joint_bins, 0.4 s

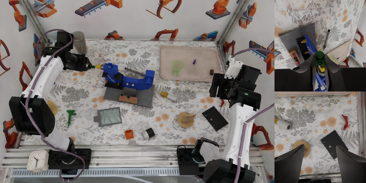R joints -22 55 61 -52 -13 -13, 240 -374 232, 70 -6 -71, -9 -100 0, 63. L joints -5 92 84 -52 2 -83, 393 229 204, 48 -10 -87, 85 -17 49, 14. Camera -172 7 954, 49 -2 -87, -1 -100 2

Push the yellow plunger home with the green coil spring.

128 128 128 128 128 128 167 127 130 129 128 131 127 0
